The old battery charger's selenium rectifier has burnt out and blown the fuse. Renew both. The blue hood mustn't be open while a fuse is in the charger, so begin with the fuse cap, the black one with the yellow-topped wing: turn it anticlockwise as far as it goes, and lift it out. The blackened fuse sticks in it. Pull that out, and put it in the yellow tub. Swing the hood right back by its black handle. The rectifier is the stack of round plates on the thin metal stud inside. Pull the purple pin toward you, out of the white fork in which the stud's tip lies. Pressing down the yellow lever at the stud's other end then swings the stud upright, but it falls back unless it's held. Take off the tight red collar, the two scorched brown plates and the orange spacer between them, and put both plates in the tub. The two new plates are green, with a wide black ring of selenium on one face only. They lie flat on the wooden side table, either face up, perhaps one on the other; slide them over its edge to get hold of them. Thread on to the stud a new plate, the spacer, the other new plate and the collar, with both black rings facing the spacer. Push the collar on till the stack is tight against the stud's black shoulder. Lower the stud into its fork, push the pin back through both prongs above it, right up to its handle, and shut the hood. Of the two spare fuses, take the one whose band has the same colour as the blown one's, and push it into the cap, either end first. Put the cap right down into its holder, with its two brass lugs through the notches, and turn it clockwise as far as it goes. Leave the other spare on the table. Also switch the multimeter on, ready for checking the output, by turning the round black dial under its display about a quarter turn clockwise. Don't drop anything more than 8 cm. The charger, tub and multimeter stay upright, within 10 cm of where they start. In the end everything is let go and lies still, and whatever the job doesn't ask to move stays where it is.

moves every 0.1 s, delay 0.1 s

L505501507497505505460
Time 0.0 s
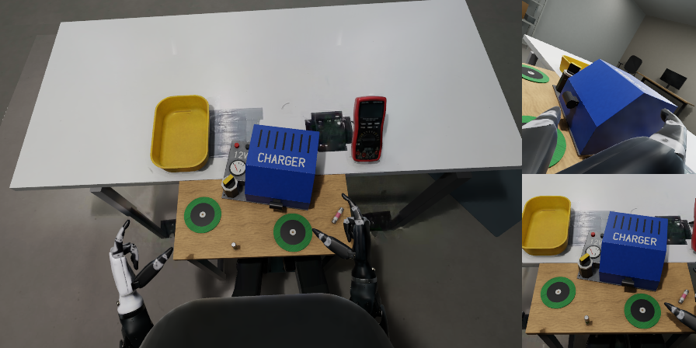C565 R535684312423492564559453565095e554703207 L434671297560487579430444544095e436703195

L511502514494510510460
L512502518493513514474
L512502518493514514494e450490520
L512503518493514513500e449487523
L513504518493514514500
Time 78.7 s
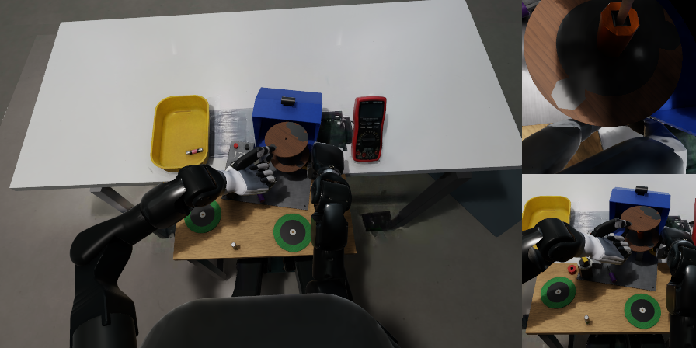C565 R527698352470592526524481595000e531687264 L504665346577485562520598498002e417656287

R500505498 L498500501
R500505498 L498500501
R500505498
R500505498
R500505498
R500505498
R500505498
R500505498
R500505498
R500505498 L493497497504500501500
R500505498 L487495495507500502500
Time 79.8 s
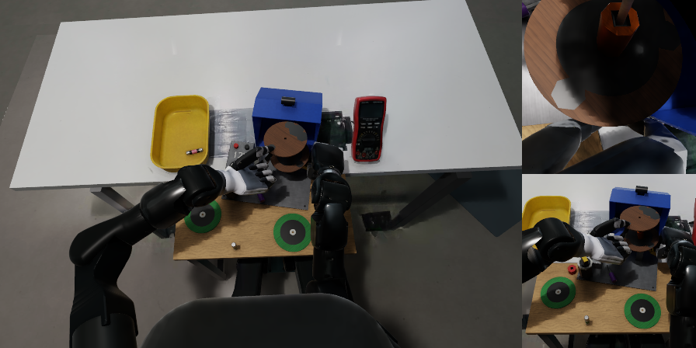C565 R527698352470592526524481595000e531687264 L503665346577486562520598499002e416656286

R500505498 L485496495507500503500
R500505498 L488499495506500502500
R500505498 L491499497507500502500
R500505498 L492500498507500502500e488492496
R500505498 L492500498506500502500e488490497
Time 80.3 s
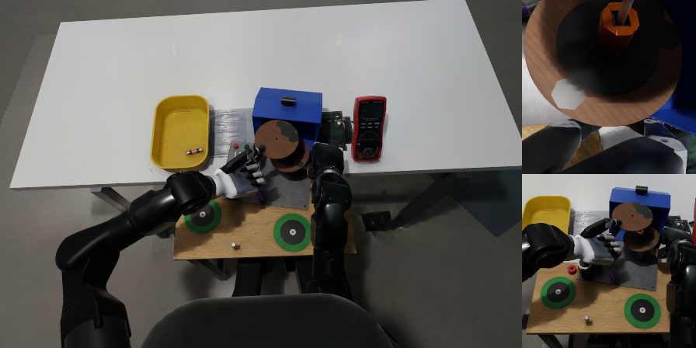C565 R527698352470592526524481595000e531687264 L498663344578482560516598510002e411655284

R500505498 L492498498507500503500
R500505498 L493495499508500502500
R500505498 L495497498506500501500
R500505498 L497500499
R500505498 L499502499
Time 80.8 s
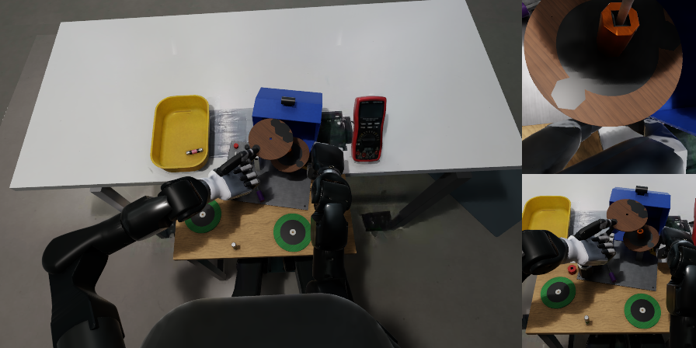C565 R527698352470592526524481595000e531687264 L494661343578478558512597520002e407652283

R500505498
R500505498
R500505498
R500505498
R500505498
R500505498
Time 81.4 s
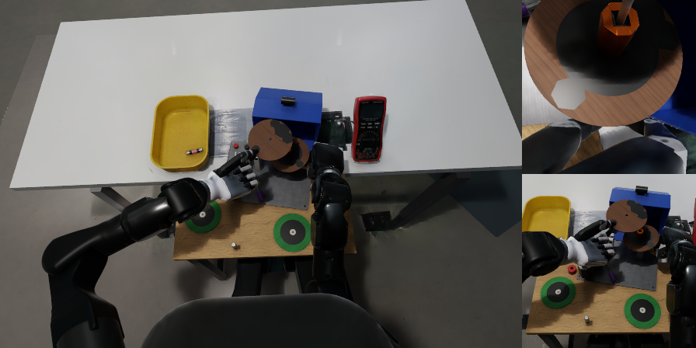C565 R527698352470592526524481595000e531687264 L494662343578478558512597521002e406653282

R500505498
R500505498
R500505498
R500505498
R500505498
R499505498 L491497500508500503500
R500505498 L483494500515500506500
R500505498 L477495499517499507500
R499505498 L477496499517499507500
R500505498 L477498500517498507500
R500505498 L476499503517497507500
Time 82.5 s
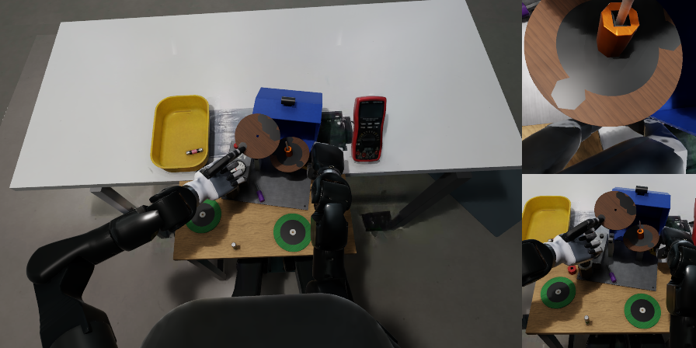C565 R527698352470592526524481595000e531687264 L486659343580470552502588547002e400653278

R500505498 L476501505517497507500
R500505498 L475502507517497508500
R500505498 L474504510516495508500
R500505498 L474505511516494508500e494513487
R500505498 L476506511516494509500e497517487
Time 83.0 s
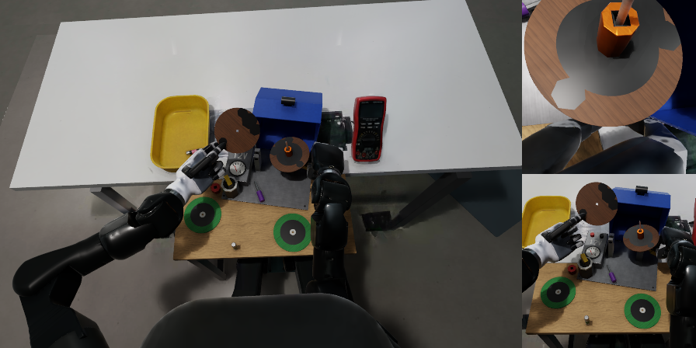C565 R527698352470592526524481595000e531687264 L475658346582465546488567573002e395654272

R500505498 L476508512515494509500
R500505498 L478509513514494509500
R500505498 L478509514514493509500
R500505498 L479511514514493509500e507521492
R500505498 L480513514514493510500e509525491
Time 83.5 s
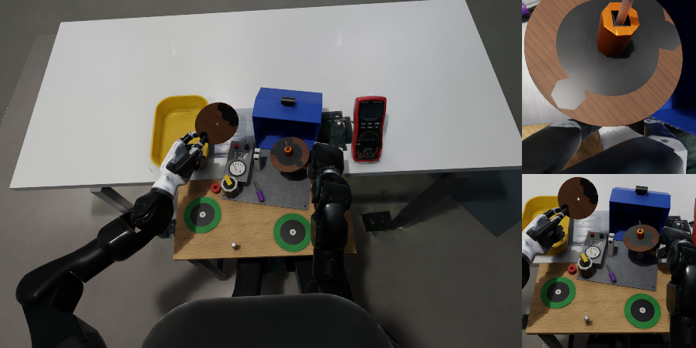C565 R527698352470592526524481595000e531687264 L463660352583466544470539587002e394660268

R500505498 L479515514513492509500
R500505498 L480514513513492510500
R500505498 L481512513513492511500
R500505498 L482512512512492512500e514521496
R500505498 L483513512511492513500e516524495
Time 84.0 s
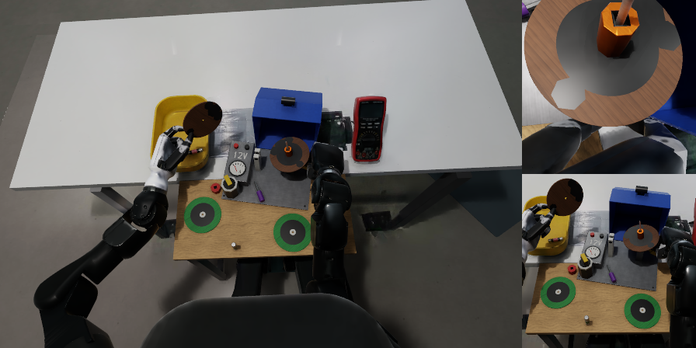C565 R527698352470592526524481595000e531687264 L454665358585472545455508589002e398667266

R500505498 L481515512510491511500
R500505498 L482515512510491512500
R500505498 L483512511510491513500
R500505498 L484511511509491514500e515512501
R499505498 L485509512509491515500e519516500
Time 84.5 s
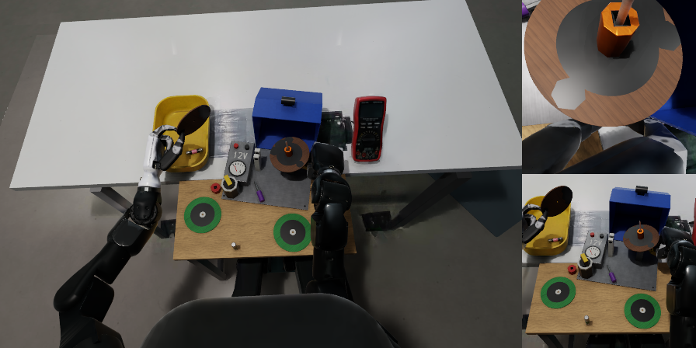C565 R527698352470592526524481595000e531687264 L446671363584484552446478581002e404674265

R499505498 L486509511508490513500
R500505498 L486513510507490513500
R500505498 L486510509506491515500
R500505498 L484509510505490513500e511506502
R500505498 L485508510504491515500
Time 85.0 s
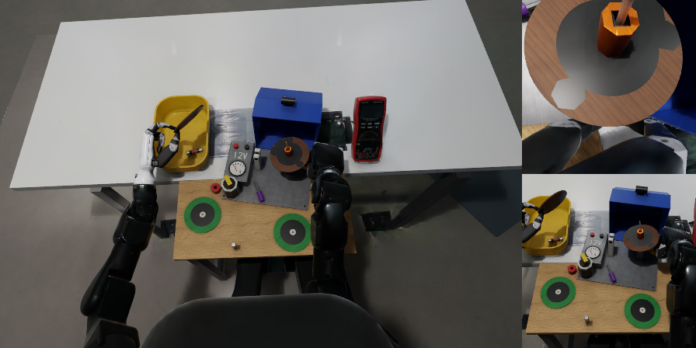C565 R527698352470592526524481595000e531687264 L441676367579500562446451569002e412681265

R500505498 L484504511505491515500
R500505498 L488502510504492517500
R500505498 L489501510503493518500
R500505498 L490502510502492518500
R500505498 L491502509501492518500
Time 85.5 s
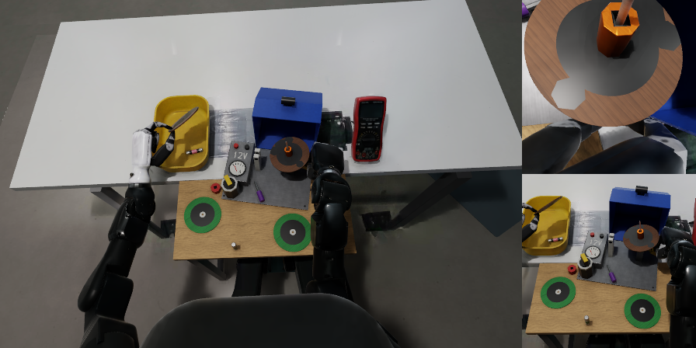C565 R527698352470592526524481595000e531687264 L435680371567519572456433559002e411678267

R500505498 L494503508500493519500
R500505498 L496502507500494519500
R500505498 L497503507500495519500
R500505498 L498504507499496518500
R500505498 L499505507498496518500
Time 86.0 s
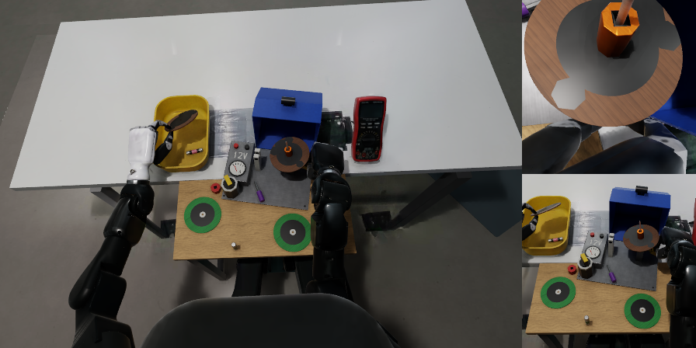C565 R527698352470592526524481595000e531687264 L433685374549541577475422557002e408675268

R500505498 L499505507498496519500
R500505498 L501507506497497519500
R500505498 L501508506497497519500
R500505498 L502509506497498519500
R500505498 L502508506497498517500
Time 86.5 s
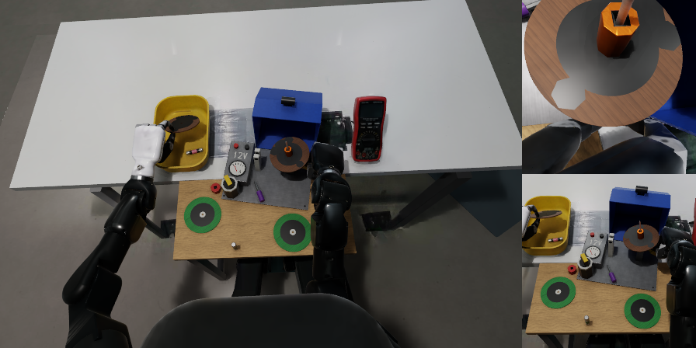C565 R527698352470592526524481595000e531687264 L432691376527559576499421561002e407672270

R500505498 L501503505498499511500
R500505498 L500501505500499505500
R500505498 L499502505500499503500
R500505498 L498505505
R499505498 L500504505501500502500
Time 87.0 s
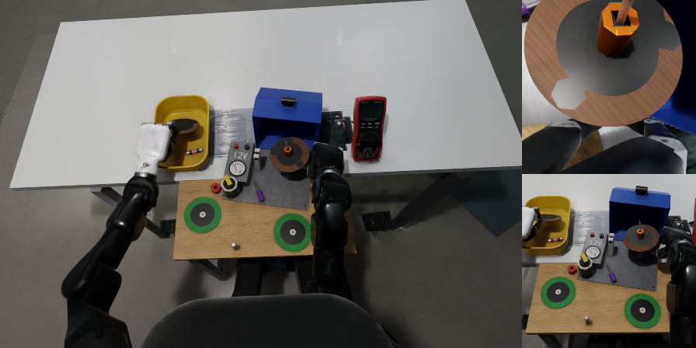C565 R527698352470592526524481595000e531687264 L431694377516565574509424565002e407671272

R500505498 L502504504
R500505498 L502503504501500502500
R500505498 L502501503
R500505498 L503497503
R500505498 L502495503
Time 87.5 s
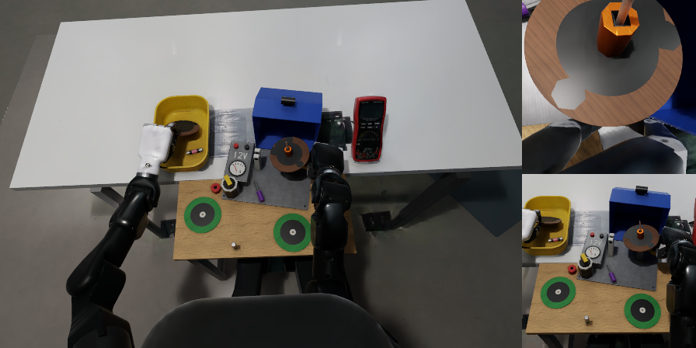C565 R527698352470592526524481595000e531687264 L431698378514566574511425565002e409671273

R500505498 L502495503
R500505498 L501496502
R500505498 L502496502
R500505498 L502497502
R500505498 L501498501
R500505498
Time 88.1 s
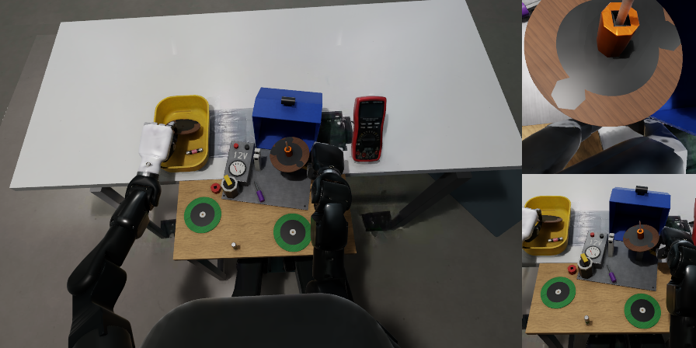C565 R527698352470592526524481595000e531687264 L432697379515565574511424564002e410671273

R500505498
R500505498
R500505498
R500505498
R500505498
R500505498 L500500500500500500538
R500505498 L499500500500500500538
R500505498 L499500500500500500524
R500505498 L500500500500500500506
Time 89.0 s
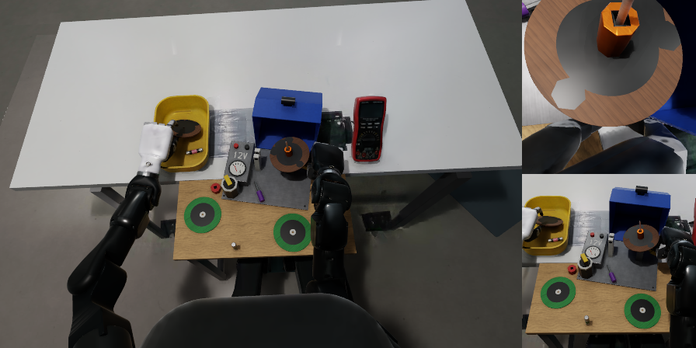C565 R527698352470592526524481595000e531687264 L432697379514565575511424564030e410671273

R500505498
R500505498
R500505498
R500505498
R500505498
R500505498 L501487493498500498500
R500505498 L501474486497501496500
R500505498 L511469478494502490500
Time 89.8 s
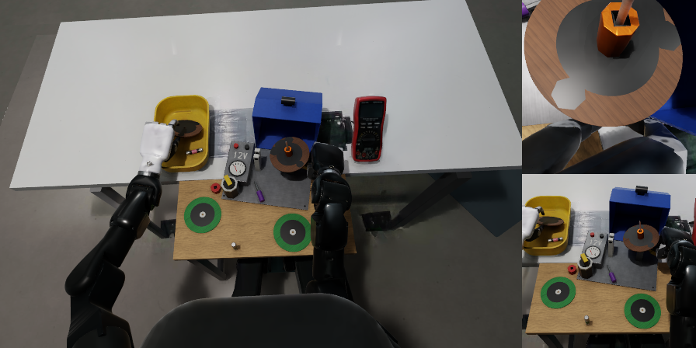C565 R527698352470592526524481595000e531687264 L433694377516566573511425565031e408671272

R500505498 L517474474491501485500
R500505498 L529481475492502484500e496513484
R500505498 L531485478494503485500e505519487
R500505498 L527490482495502486500
R500505498 L529490488496504489500
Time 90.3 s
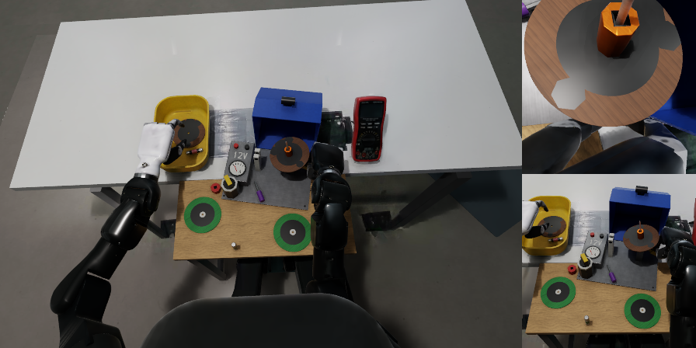C565 R527698352470592526524481595000e531687264 L444682367535568565495432574031e403673266

R500505498 L532488492497506490500
R500505498 L536485494498507490500e521515503
R500505498 L526488497499505493500e521516502
R500505498 L534480497496509493500
R500505498 L543475496492513494500
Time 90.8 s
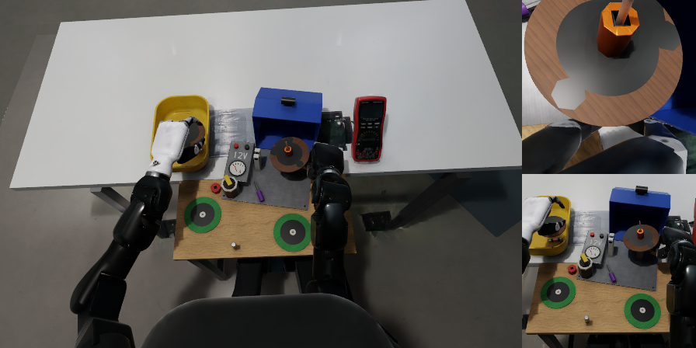C565 R527698352470592526524481595000e531687264 L457677364548565558493437577031e409677267

R500505498 L544468495492513495500
R500505498 L542471492491511496500e520493520
R500505498 L533482491490509497500e522498515
R500505498 L534486488490508495500
R500505498 L534488486488508495500
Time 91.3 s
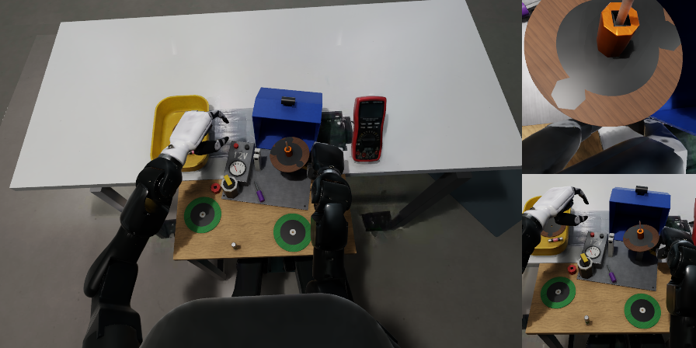C565 R527698352470592526524481595000e531687264 L474668361561570536504451587031e417674275

R500505498 L531489486489507496500
R500505498 L532492487489507496500e528501511
R500505498 L535497486487507495500e536505510
R500505498 L532499488488506495500
R500505498 L531502491488505495500
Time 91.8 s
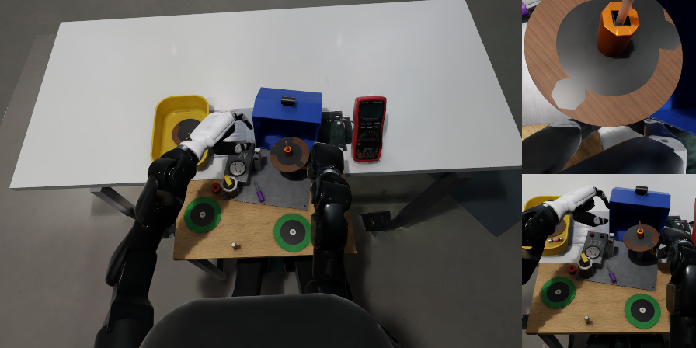C565 R527698352470592526524481595000e531687264 L489666354569571514511470595031e427673281

R500505498 L531504493486505495500e537503507
R500505498 L527505494488505495500
R500505498 L525505495490505495500
R500505498 L520506498491504496500
R500505498 L518507498492503497500e527502501
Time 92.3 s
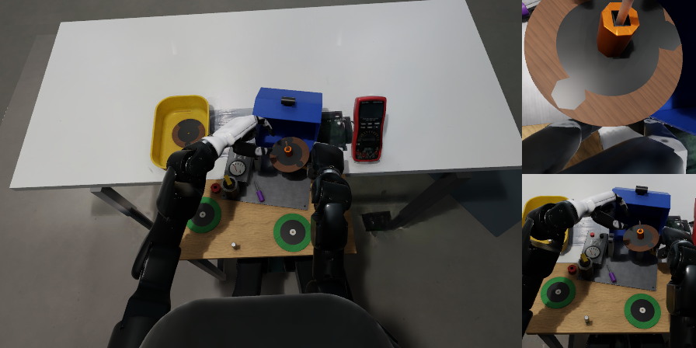C565 R527698352470592526524481595000e531687264 L501669352575566496516488598031e440674283

R500505498 L517505497494503497500e528503500
R500505498 L515502497495503497500
R500505498 L510503499496502498500
R500505498 L507502501
R499505498 L508503501499501499500e515501499
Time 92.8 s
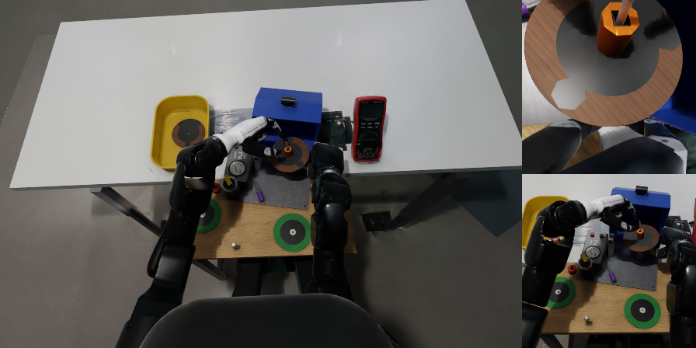C565 R527698352470592526524481595000e531687264 L506671352576563488518496598031e448674284

R500505498 L508503501498502499500e517501499
R500505498 L510503500497502498500
R500505498 L508502501
R500505498 L504501501
R500505498 L502499500
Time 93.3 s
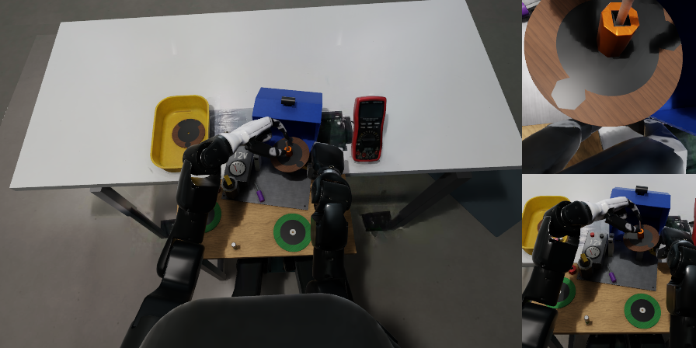C565 R527698352470592526524481595000e531687264 L509673352577562485520499598031e453674284

R500505498
R500505498
R499505498
R500505498
R500505498
R500505498
R500505498
R500505498
R500505498
R500505498
R500505498
R500505498 L501507500
R500505498 L502512500
R500505498 L502514499
R500505498 L501513499
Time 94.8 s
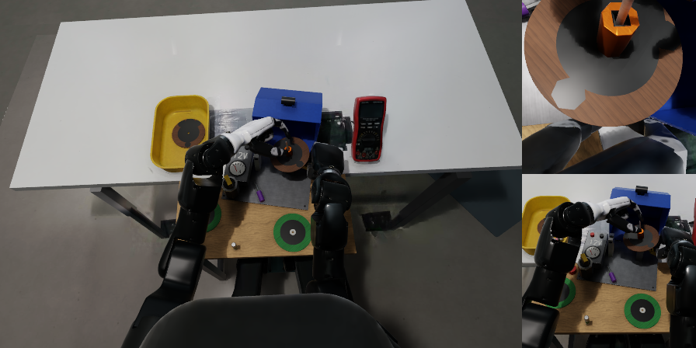C565 R527698352470592526524481595000e531687264 L510674353577562486520497598031e453674283

R500505498 L500511499
R500505498 L500511499e509505495
R500505498 L501513499e510505495
R500505498 L503512497
R500504498 L501512498
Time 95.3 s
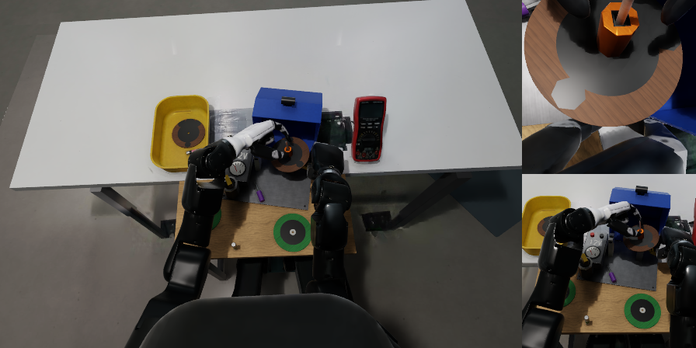C565 R527698352470592526524481595000e531687264 L511678353577562486520497598032e456676282

R500505498 L499509499
R500505498 L499506500
R500505498 L500504500
R500505498 L500503500
R500505498 L499503500
R500505498 L499503500
R500505498 L499503500
R500505498 L499502500
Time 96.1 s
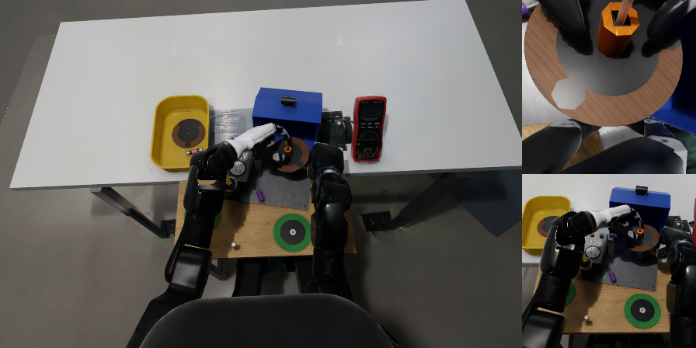C565 R527698352470592526524481595000e531687264 L511680352577562485520498598032e456677281

R500505498
R500505498
R500505498
R500505498
R500505498
R500505498
R500505498 L500500500500501500472
R500505498 L500500500500501500472
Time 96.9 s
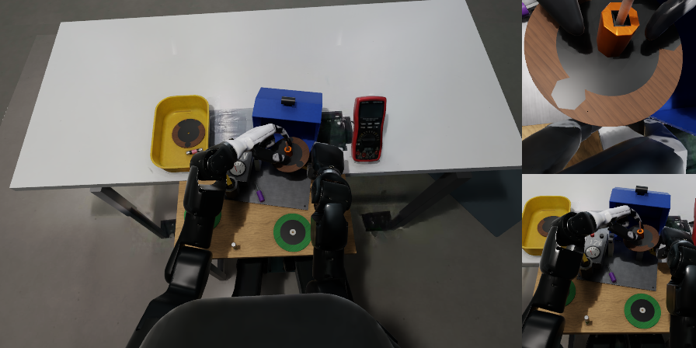C565 R527698352470592526524481595000e531687264 L511681352577562485520498598026e456677281

R500505498 L500499500500500500488
R500505498 L501499499499500500493
R500505498 L501499499500500500493
R499504498 L500499499500500500493
R499505498
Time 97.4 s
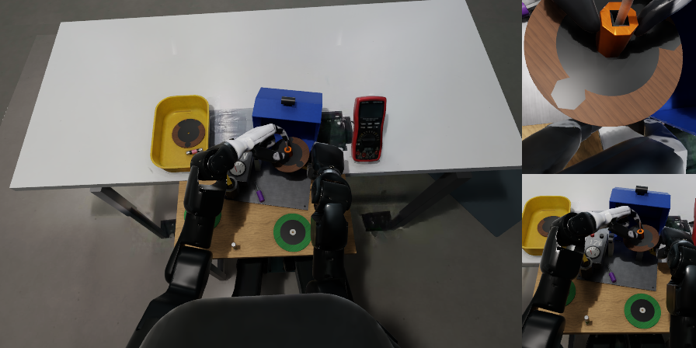C565 R527698352470592526524481595000e531687264 L511681352577562485520498598017e456677281

R499505498
R499505498 L498492500
R499505498 L497485501
R499504498 L495473501
R500505498 L493464501
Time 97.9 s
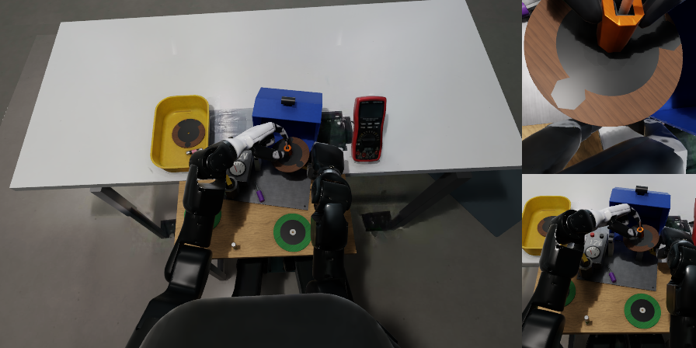C565 R527698352470592526524481595000e531687264 L511678352577562485520499598017e456676282

R499505498 L493459501
R499504498 L492458502
R499504498 L481477504504502500490
R499504499 L469497505508503501490e482501500
R499504499 L461512508508502503490e476507496
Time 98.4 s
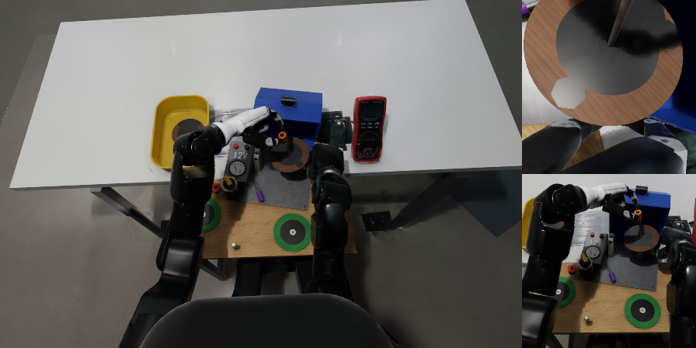C565 R527698352470592526524481595000e531687264 L506663353577563485523495597017e452670287

R499504499 L465523506503500502490
R499504499 L469528506501500501490
R499504499 L471531505
R499504499 L480521504
R499505498 L482521504498497502490e481503496
